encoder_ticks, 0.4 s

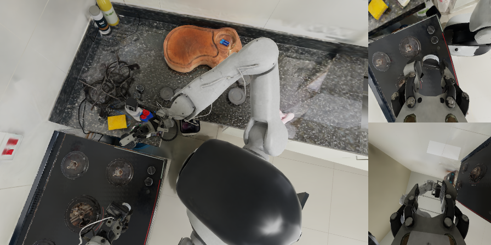R joints -130 53 135 -122 98 -38 -5, 403 61 380, 37 91 18, 24 10 -97, 54. L joints 85 57 -63 -121 41 -40 38, 291 294 190, 11 -57 -82, -99 -4 -10, 43. Camera 197 -8 1010, 11 -17 -98, -83 -56 0
564,2646,3580,665,3161,1616,1993,54,3011,2696,1332,666,2519,1598,2476,43

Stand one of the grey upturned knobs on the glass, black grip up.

564,2646,3580,665,3161,1616,1993,55,3030,2717,1372,634,2538,1643,2405,26
